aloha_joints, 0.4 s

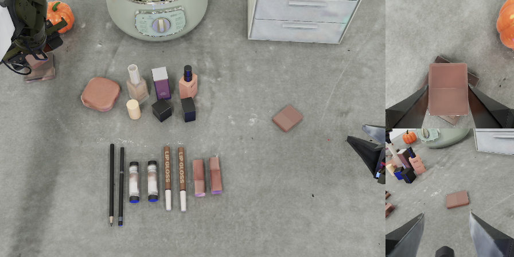R joints -29 82 35 -7 -64 -33, 322 -307 117, 66 65 -38, 58 -76 -29, 47. L joints -2 142 127 -53 -20 -40, 569 335 49, 34 32 -88, 66 -75 -1, 41. Camera 21 -10 703, 48 0 -88, -1 -100 0
[-0.041, 2.472, 2.221, -0.934, -0.349, -0.698, 0.46, -0.507, 1.426, 0.617, -0.116, -1.114, -0.577, 0.53]

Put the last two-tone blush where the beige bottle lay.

[-0.041, 2.464, 2.220, -0.939, -0.349, -0.698, 0.00, -0.507, 1.426, 0.617, -0.116, -1.114, -0.577, 0.54]
